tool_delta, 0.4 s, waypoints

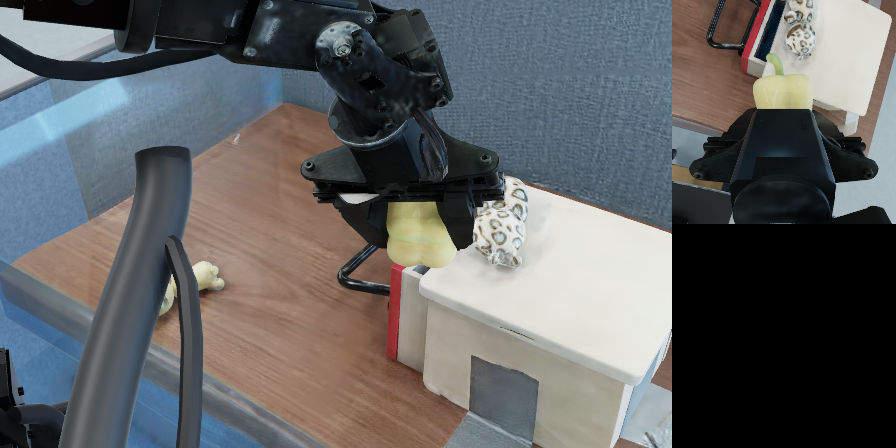R 46 261 370, 31 88 36, 93 -21 -29, 40. Camera 449, 0 58 81, 100 0 0

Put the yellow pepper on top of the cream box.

R534552517497498507460
